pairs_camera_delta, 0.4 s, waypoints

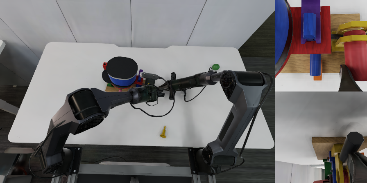R 138 -20 806, -76 16 64, -18 88 -43, 0. L 54 1 764, 4 -3 100, 98 17 -3, 28. Camera 765, 2 -44 -90

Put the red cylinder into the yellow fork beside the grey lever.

R: position x=+1 y=+2 z=+3 rotation rx=-0.2 ry=+0.9 rz=-0.4 | L: position x=+1 y=-6 z=+2 rotation rx=+1.0 ry=+0.1 rz=+0.3 grip=-28
